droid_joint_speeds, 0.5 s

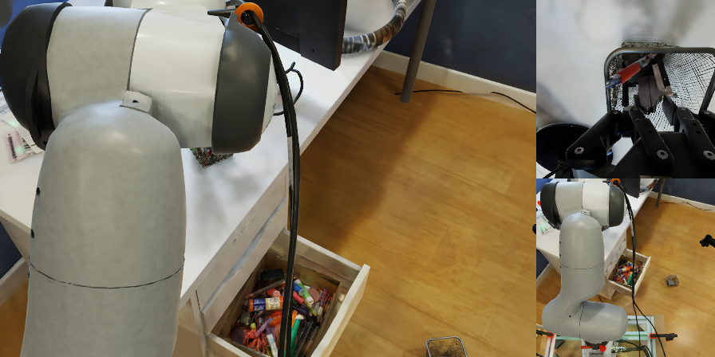R joints -6 37 11 -101 3 145 -36, 691 59 81, 11 14 -98, -60 80 5, 34. Camera -94 -152 900, 62 6 -78, 10 -99 0

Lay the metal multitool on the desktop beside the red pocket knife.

[0.01, 0.00, -0.01, 0.00, 0.01, 0.00, -0.01, 0.61]
